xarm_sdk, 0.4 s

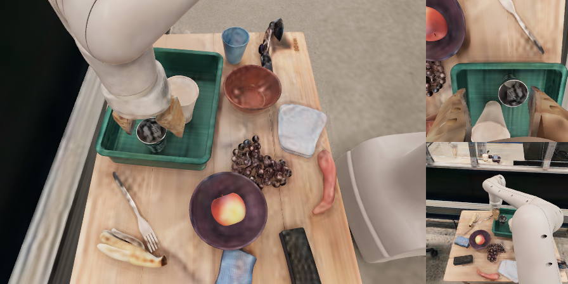R 712 -57 166, 0 0 -100, 98 -19 0, 83. Camera 628 215 623, -4 -46 -89, -100 9 0
arm.set_servo_cartesian([712.5, -56.9, 165.6, -179.8, 0.0, 79.0])
arm.set_gripper_position(486)

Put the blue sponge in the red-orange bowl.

arm.set_servo_cartesian([688.8, -3.9, 149.9, -180.0, -0.1, 77.0])
arm.set_gripper_position(494)
